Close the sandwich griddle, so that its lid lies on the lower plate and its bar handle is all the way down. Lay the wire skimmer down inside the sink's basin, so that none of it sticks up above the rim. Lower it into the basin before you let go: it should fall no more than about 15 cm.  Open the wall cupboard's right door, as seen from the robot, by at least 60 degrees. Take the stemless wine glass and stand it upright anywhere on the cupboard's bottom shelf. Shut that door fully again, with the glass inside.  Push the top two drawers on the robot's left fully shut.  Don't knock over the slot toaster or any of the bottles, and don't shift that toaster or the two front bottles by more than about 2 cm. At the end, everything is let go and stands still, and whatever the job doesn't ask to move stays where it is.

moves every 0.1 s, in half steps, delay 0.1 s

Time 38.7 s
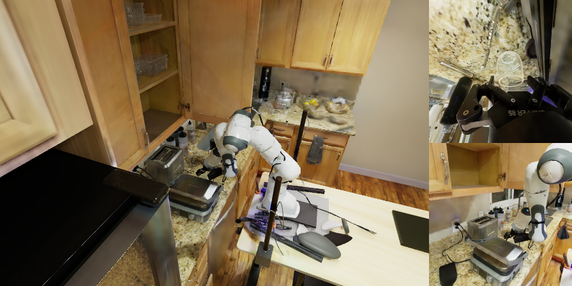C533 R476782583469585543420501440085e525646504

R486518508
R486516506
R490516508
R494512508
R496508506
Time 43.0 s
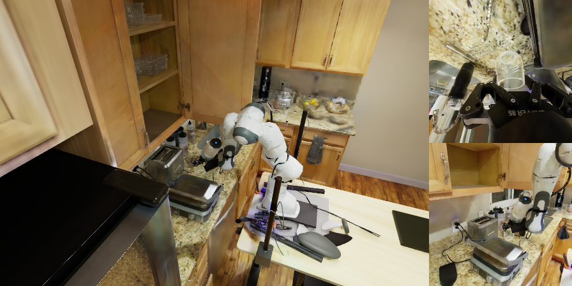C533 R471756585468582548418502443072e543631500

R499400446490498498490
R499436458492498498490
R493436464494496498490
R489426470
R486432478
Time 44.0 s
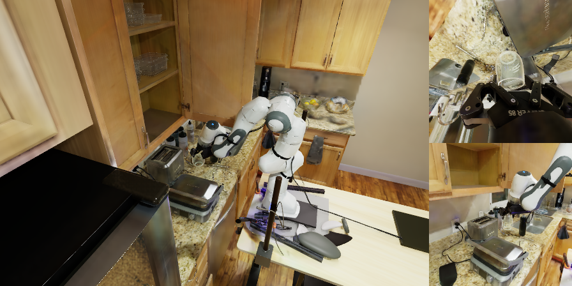C533 R468727571471587540418500442072e576619496

R457280443510482504490
R457282441510480504490
R455286439508478504490
R449292439506478504490
R441298439504476504490e528502494
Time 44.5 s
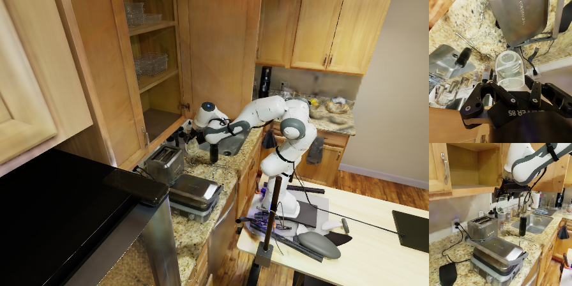C533 R460694561467585540425502434072e587620488

R433302441502476504490e510496512
R421310449502478504490
R407318456500478504490
R396346476500482504490
R388374494500484502490
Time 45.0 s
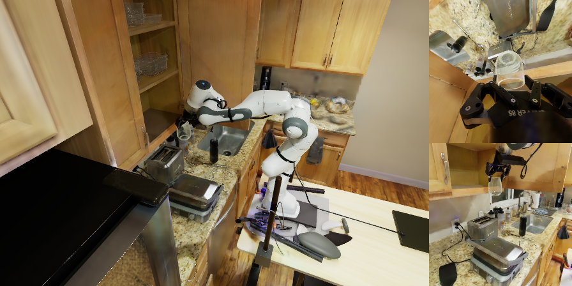C533 R449663552462585537431501427072e587619490

R412414502500488502490
R438444505500494502490
R462458501
R480462496
R488460490504498506490
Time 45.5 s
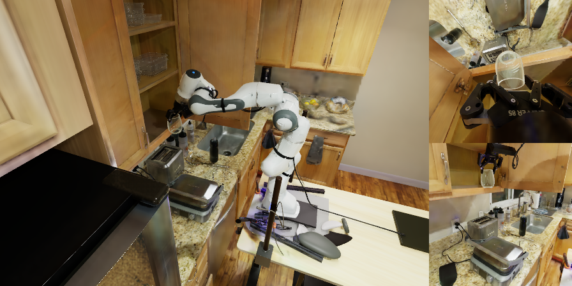C533 R439658554462586534435501424072e579618499

R492460488504500506490
R496466490504500504490
R500478494
R504490500
R506498502
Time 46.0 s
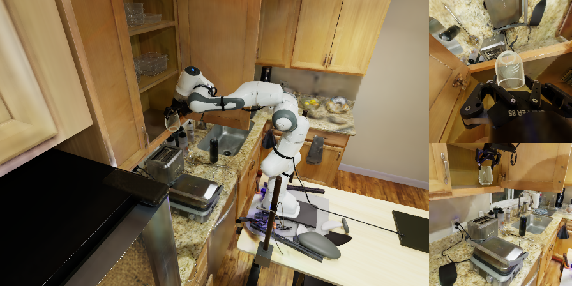C533 R437652552459584535435500424072e578618499

R506502504
R504504502
R504504500
R504504500
R504504500
R502504500
R502504500
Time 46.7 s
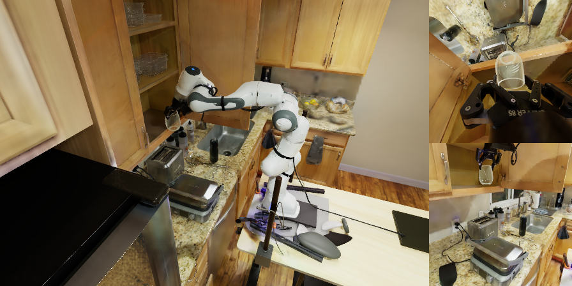C533 R437652553460584535435501424072e578618499

hold
hold
hold
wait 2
R468498519
R435496539500500504490
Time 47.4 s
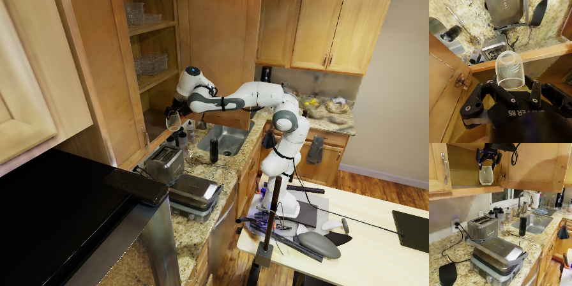C533 R438653553460584536435502424072e577618501

R403496554
R373496562496496506490
R365502558492494506490
R367510554488496506490
R399522536488496504490
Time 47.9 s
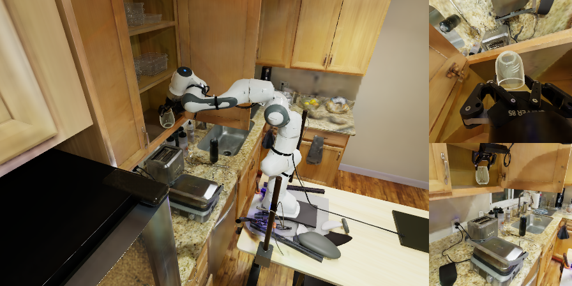C533 R424653563459582540434504425072e568619512

R430530519488498502490
R456530503490498500490
R472524494492498500490
R480514490494498500490
R482506492
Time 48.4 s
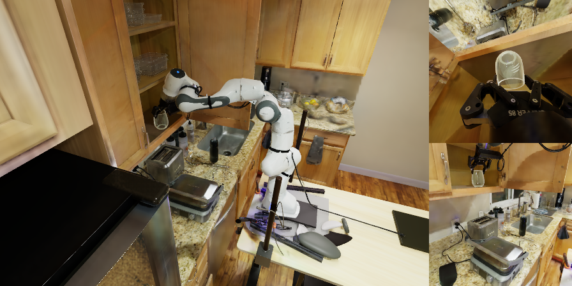C533 R417658566458583537435501424072e561622522

R484504494
R484504496
R486504498
R486504498
R486504498
R488504498
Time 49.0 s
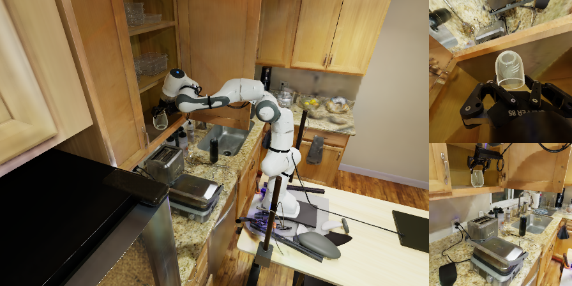C533 R416658565458583536435500424072e561622522

R492504500
R496504500
R502504500
R504504500
R506504500
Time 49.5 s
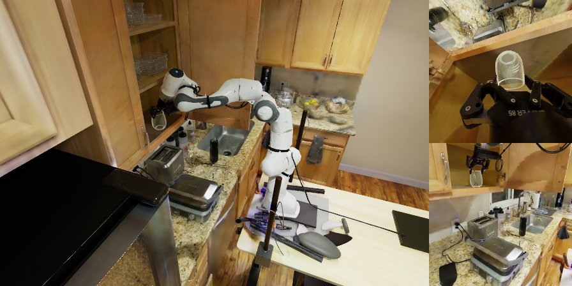C533 R414658565457583535436499424072e559623523

R506504500
R504504500
R504504500
R504504500
R504504500
R504504500
R504504500
R504504500
R504504500
R504504500
R504504500
R504504500
R504504500500500500514
R504504500500500500513
R504504500500500500513
R500498500500500502507
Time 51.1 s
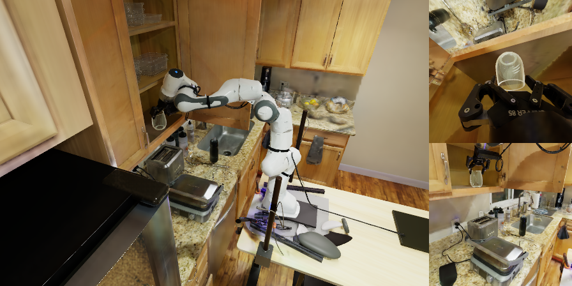C533 R415660565459584535435500424085e559623523

R498488502
R498484502
R496486502
R496488500
R496492500
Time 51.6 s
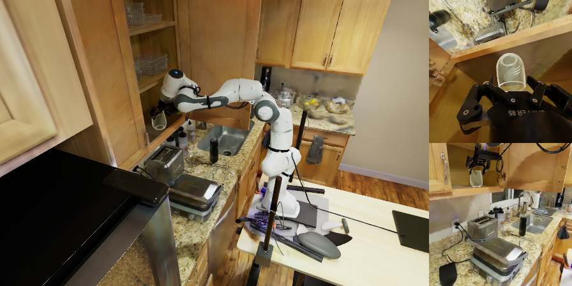C533 R415659565459584536435500424085e560623523

R496496500
hold
R510484492
R522466484
R550444473502496500500
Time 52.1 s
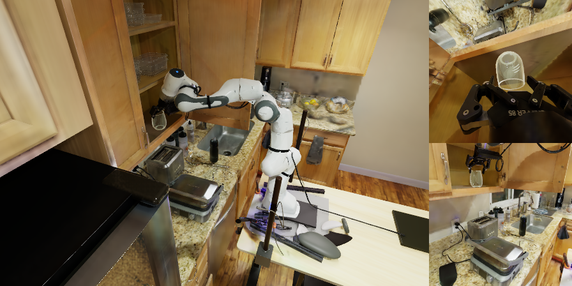C533 R415657565457583535435498424085e562622520

R577428465504492498500
R617424462508488496500
R651428463512486496500
R679442465514484496500
R697454467516482498500
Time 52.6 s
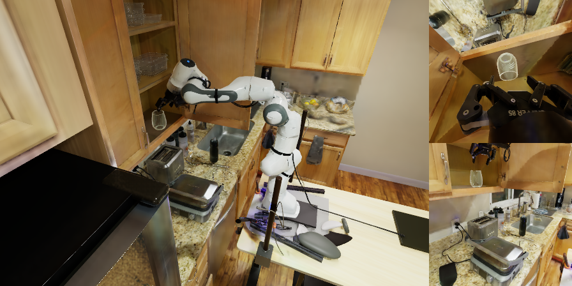C533 R431642558452582531440495420085e575619506

R705468466516480500500
R707480462514476500500
R685492459510476500500
R665504459508478498500
R607516466506482496500
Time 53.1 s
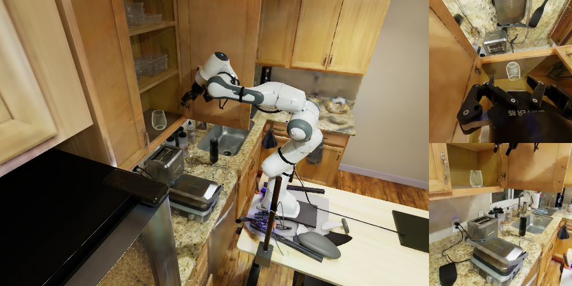C533 R465632554446578531448498414085e598622483

R559524471504486494500e556520481
R520528478502488492500
R498526482500488492500
R492520488502490492500
R490516490502490492500
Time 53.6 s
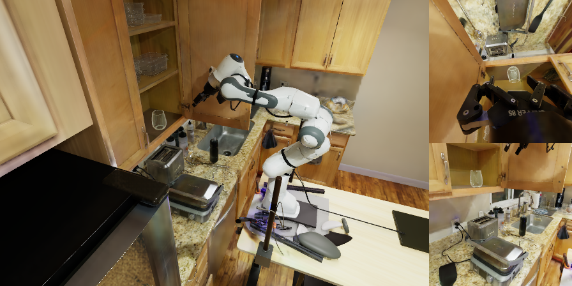C533 R473634551445578530451499413085e608626478

R490510492502492494500
R492506496500494496500
R496502500
hold
R500496502
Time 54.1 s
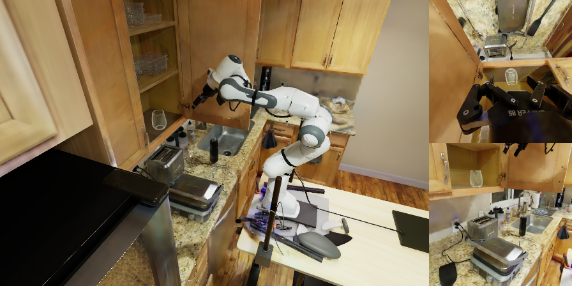C533 R472636550445579528454500411085e608625479

R500494502
R500494500
R500496500
hold
hold
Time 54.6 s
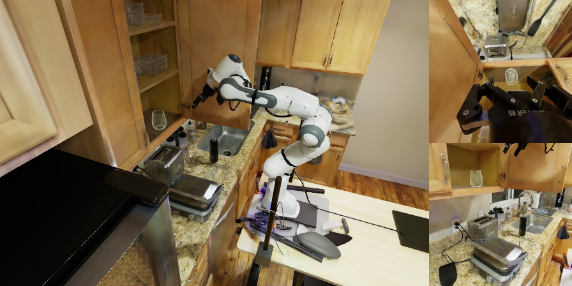C533 R472635550445579528454500411085e608625479

hold
hold
R538496487502494500487
R576490473502488500487
R623486458502480500477
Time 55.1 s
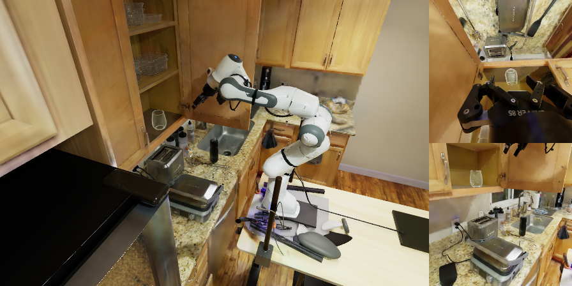C533 R474634550446579527456500410072e611627479

R657484447504476502487
R677488439504474506475
R681494435504472506485
R681500435504470506475
R677502439502468506483
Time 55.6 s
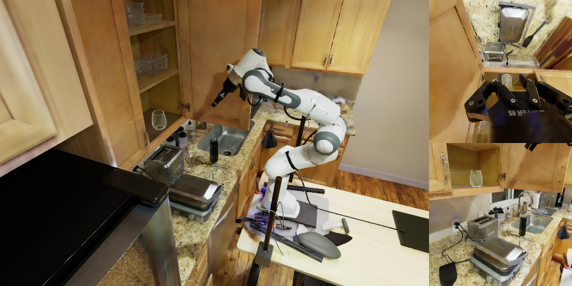C533 R503629542443580519470501405046e629637476

R673504451502466506475
R671502461504466506481
R666502479504464506480
R660500491504460506489e587582538
R648498517504454506490e577560561
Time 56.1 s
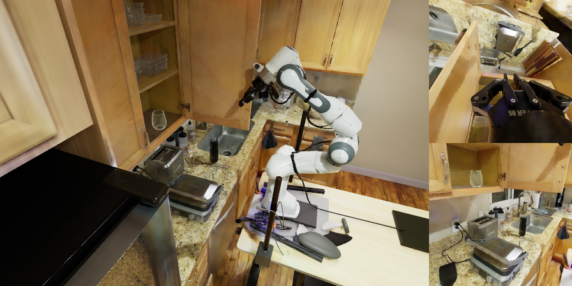C533 R537627537439579507490500401011e646651478

R635492538502450508500
R607490568502444510500
R582488589500442510500
R548488607500440512500
R522486618498440512500
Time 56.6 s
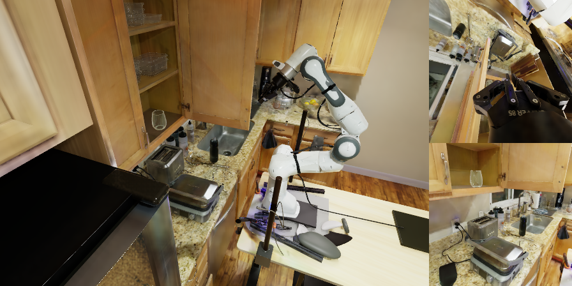C533 R559627551436576486521500402010e655656495

R486484626498442514500
R462484627498444514500
R432484615496450514500
R414484603496454514500
R407484560496464514500
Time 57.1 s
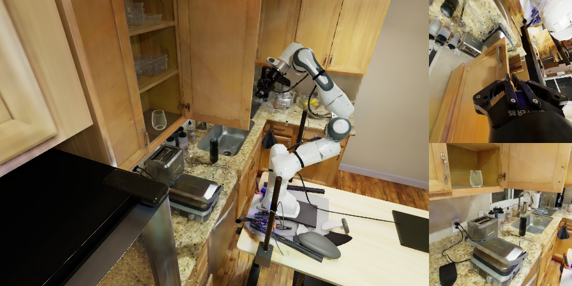C533 R553629574439568461552498415010e653651522

R410482522498470512500
R432478487500482510500
R453474469500490512500
R465474453502500512500
R469476439502504512500
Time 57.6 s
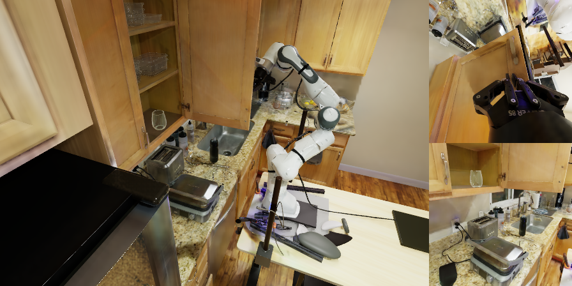C533 R541629576444567451563497423010e646646534

R456482405502514510500
R444488373500522510500
R427492349498530508500
R417498335498532508500
R405502336496534508500
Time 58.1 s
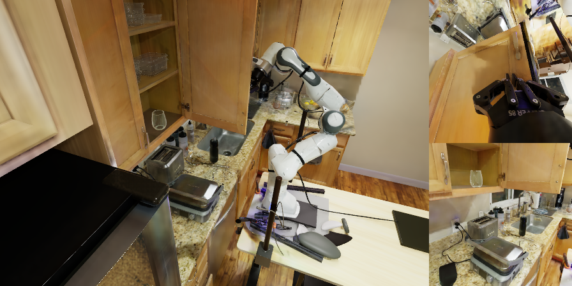C533 R530626558439568459555500417010e648645523

R399504344496536510500
R390506356496536510500
R386506364496536510500
R378506378496538510500
R370508388496538508500
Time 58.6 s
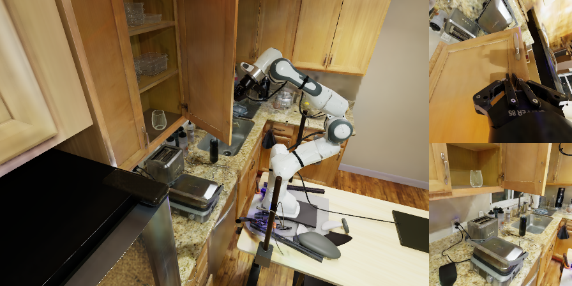C533 R510626532431567472538501408010e648643509

R360508406496538506500
R349508417496538506500
R337506433496538504500
R331506443496538504500
R325502457496538504500
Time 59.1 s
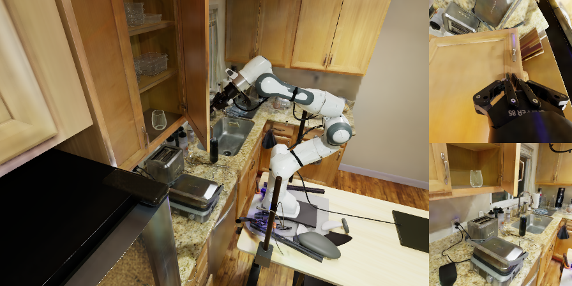C533 R485627515426566487519502402010e638636499

R321496467496538504500
R318492481494536504500
R314490491496536504500
R314490505496536504500
R312488513498536504500
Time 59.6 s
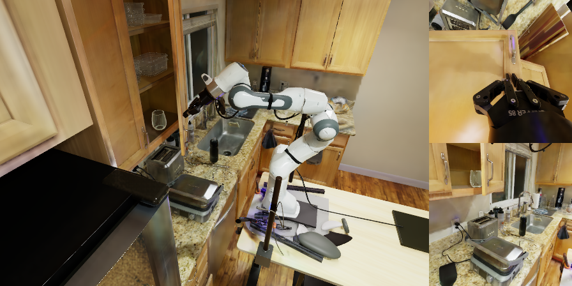C533 R455629509425566502498502400010e616624493

R324486521498534506500
R334484527498532506500
R351484531496526508500
R369484532494520510500
R399486528494514508500
